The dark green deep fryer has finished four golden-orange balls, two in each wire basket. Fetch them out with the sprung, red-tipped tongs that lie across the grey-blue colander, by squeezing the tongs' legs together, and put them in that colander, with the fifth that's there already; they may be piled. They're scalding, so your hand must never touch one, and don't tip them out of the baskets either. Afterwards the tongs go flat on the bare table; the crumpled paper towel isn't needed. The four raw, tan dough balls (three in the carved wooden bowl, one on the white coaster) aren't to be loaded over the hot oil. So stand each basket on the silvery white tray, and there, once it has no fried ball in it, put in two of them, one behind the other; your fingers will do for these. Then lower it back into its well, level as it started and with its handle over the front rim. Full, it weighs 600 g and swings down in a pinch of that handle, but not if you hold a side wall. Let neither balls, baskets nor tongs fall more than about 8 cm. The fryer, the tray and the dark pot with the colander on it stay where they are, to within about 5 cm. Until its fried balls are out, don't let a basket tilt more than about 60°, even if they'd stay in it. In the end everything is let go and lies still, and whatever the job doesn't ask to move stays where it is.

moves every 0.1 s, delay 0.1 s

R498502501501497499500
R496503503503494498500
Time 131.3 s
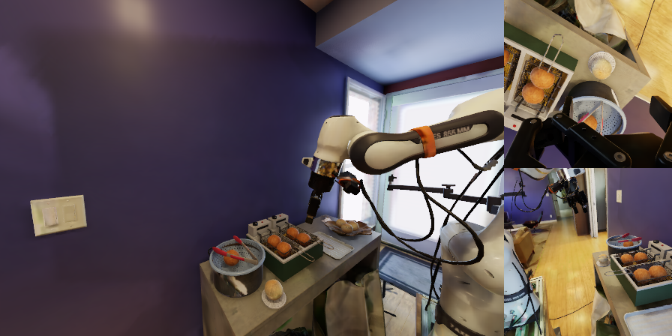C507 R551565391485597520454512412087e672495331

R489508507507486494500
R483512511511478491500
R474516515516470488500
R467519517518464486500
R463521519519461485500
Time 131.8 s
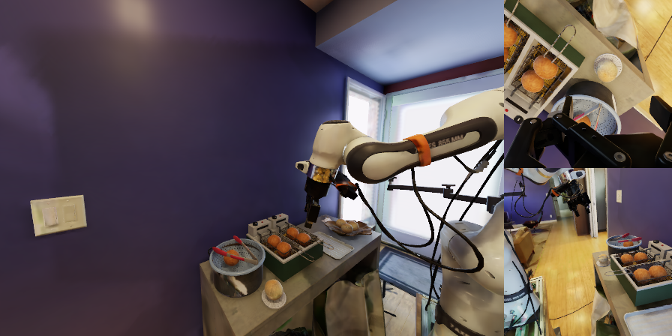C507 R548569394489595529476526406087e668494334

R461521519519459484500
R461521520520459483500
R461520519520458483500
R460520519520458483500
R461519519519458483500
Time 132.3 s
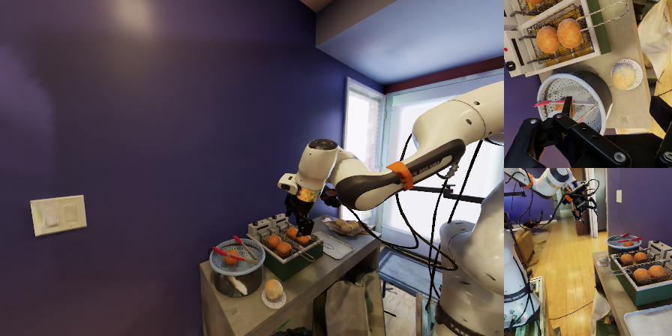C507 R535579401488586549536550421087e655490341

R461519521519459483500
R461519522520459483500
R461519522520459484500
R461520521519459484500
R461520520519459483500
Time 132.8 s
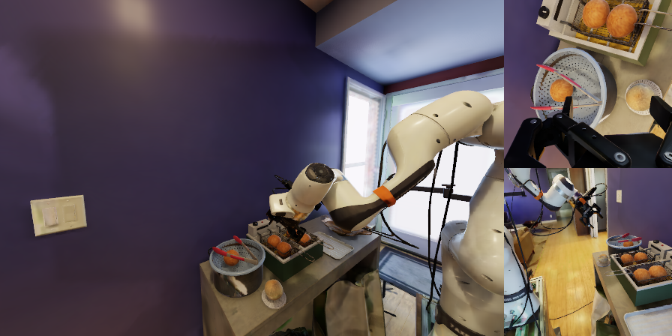C507 R525587407478576561576553461087e645490348

R461520520519459483500
R460520519519458483500
R460521518519458483500
R460522518519459483500
R460522519518459484500
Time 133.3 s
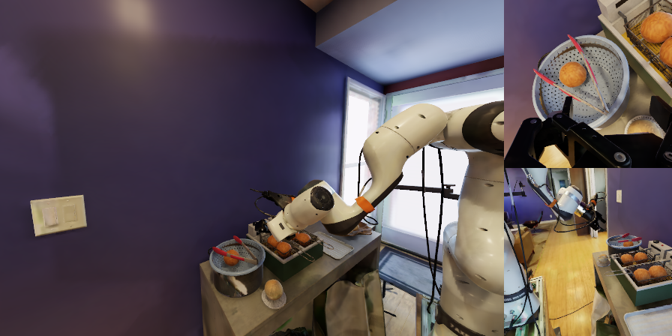C507 R513595414461566564592536519087e634491357

R461521518517461484500
R463520518516463485500
R467517515514468487500
R471514513511473489500
R477510509508480492500
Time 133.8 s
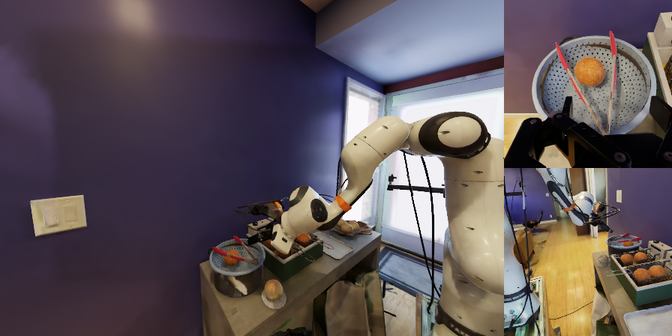C507 R502603419446562557577509564087e625495368

R482506506505485495500
R488502503503490497500
R492499502501494499500
R495498502500496500500
R497497502
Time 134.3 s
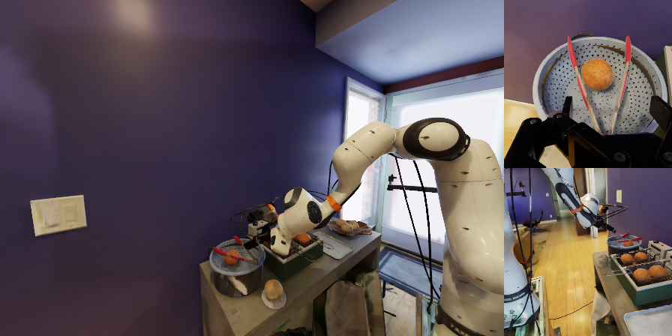C507 R498606421442561553567500574087e621498372

R497498502
R498498502
R498499502
hold
hold
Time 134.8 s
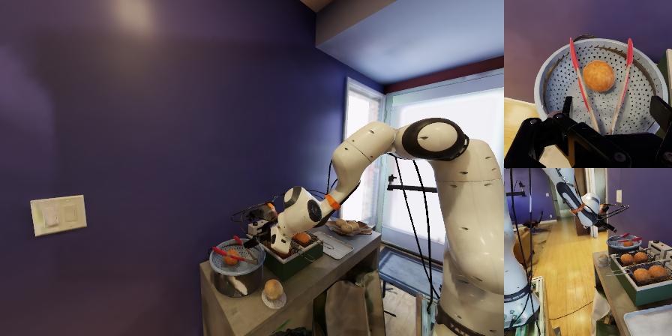C507 R497605422440561552566500575087e621498373

hold
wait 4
R498503501
R495507504500501500500
R489520511500503500500
R482531518500504500500
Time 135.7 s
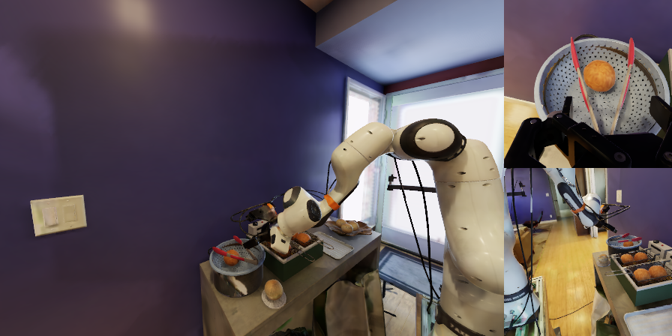C507 R497606422440562551565500576087e619499374

R479543523500505500500
R476551524500504500500
R478550520500503500500
R481546516
R485533511
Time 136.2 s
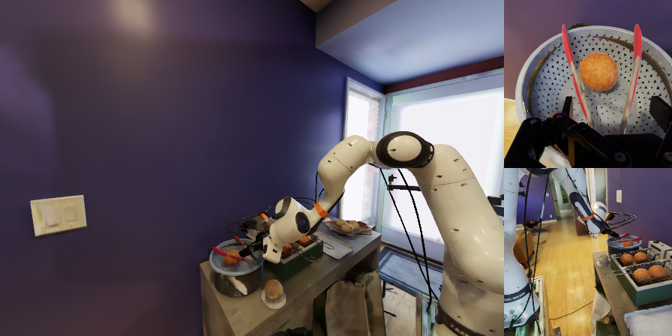C507 R491623429443563552567500574087e610507383

R488521508502502502500
R491509505502502502500
R493501503502502502500
R495497501502502502500
R496496500502502501500
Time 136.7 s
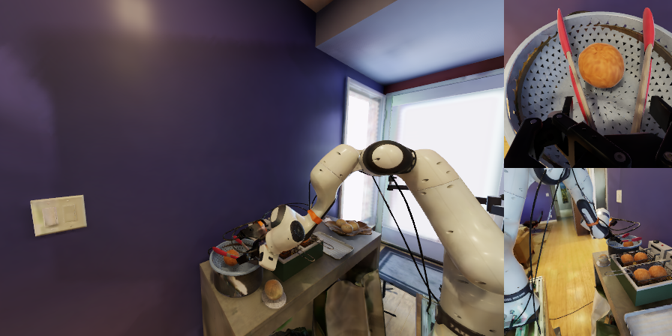C507 R489629431443564552568501574087e606513388

R497497500502502501500
R498498500502502501500
hold
hold
hold
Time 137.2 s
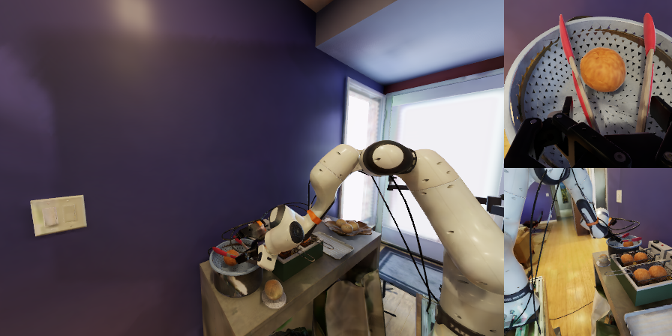C507 R487628431442562553568501573087e606513387

R503501501
R503501501
R503501500
R502501499
R502501498
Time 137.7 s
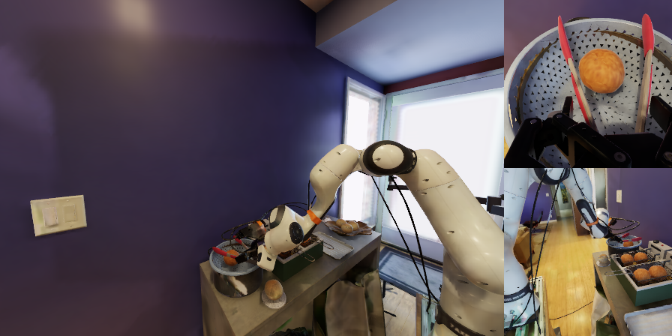C507 R487628431443562554569501573087e605513387

R502500498
R502500499
hold
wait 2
R502498500500500500460
R503497499500500500460
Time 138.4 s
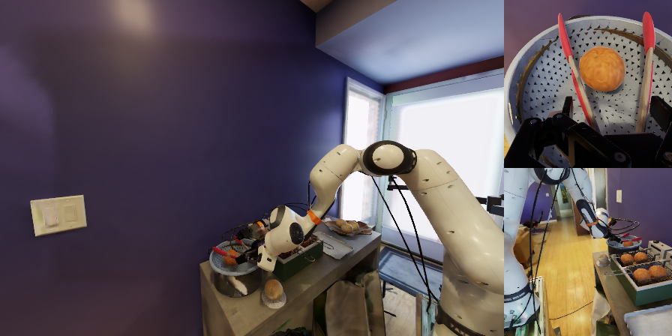C507 R488628431443562554569501573086e605513387

R503496498500500500460
R504495497500500500460
R504494496500500500460
R505494496500500500460
R504487496500500500460
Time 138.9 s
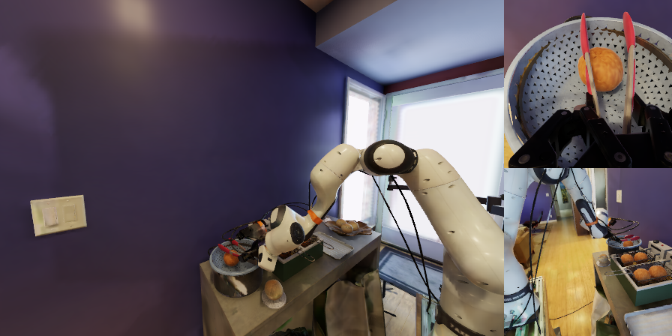C507 R488628431443562554569500572035e606512386

R503481496500500500465
R503471495499501501474
R505463493498502501479
R511459486492508503479
R516458480488512505479
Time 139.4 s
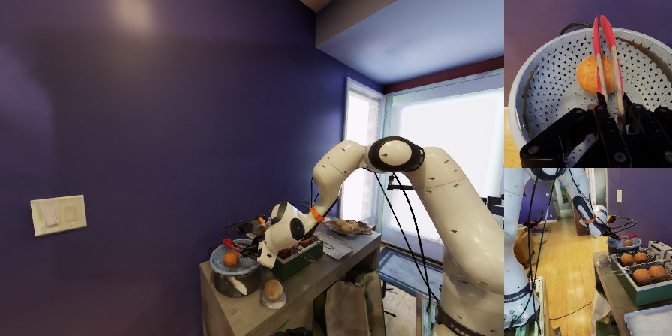C507 R489621430445563555574505567021e609508383

R521455475483518508490
R524452472479522510490
R525452473477525511490
R524451475476527512490
R522454480475527513490
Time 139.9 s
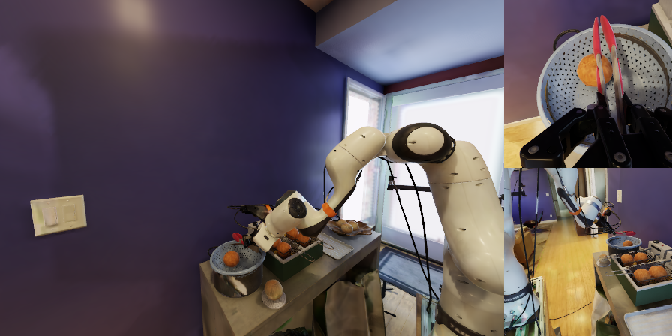C507 R496607421455572553589531534021e618500374

R521457485475528513490
R519461493475528513490
R518463499475529514490
R518464505475529514490
R518465509475529514490
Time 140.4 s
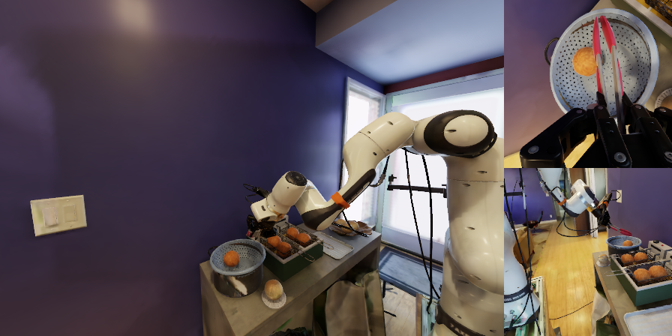C507 R502595417461581544586549486021e627494365

R520465515475529513490
R522465518476529513490
R525465523476530513490
R528466527476530513490
R533468531476530513490
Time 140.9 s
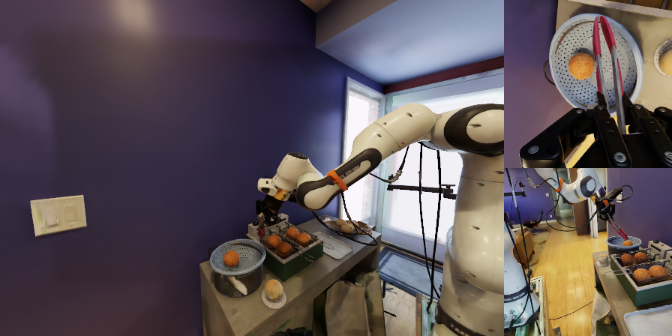C507 R509585423463588529559546434021e635491360

R536470534476529514490
R540473537477529514490
R543476538477529514490
R544480536478528513490
R544483534479526512490
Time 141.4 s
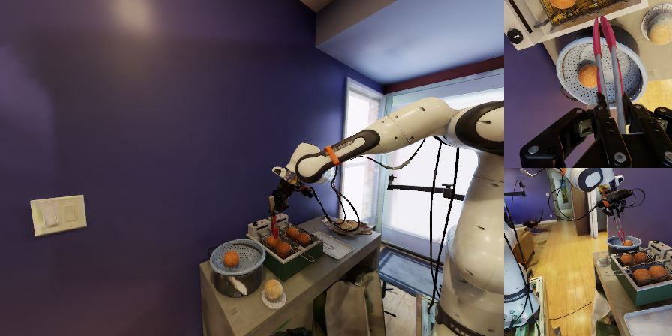C507 R524578435456589514516523404021e642490356

R539486528483522510490
R534488523486519508490
R524490516491514506490
R516491511494509505490
R508491506498505503490
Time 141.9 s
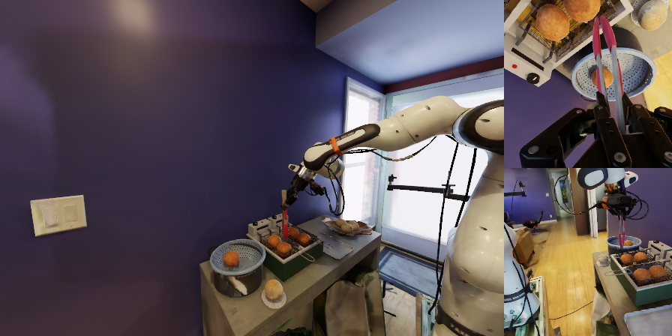C507 R538576445449586507487500401021e646490355

R504492504
R501492504
R501492504
R500492504
R500491504
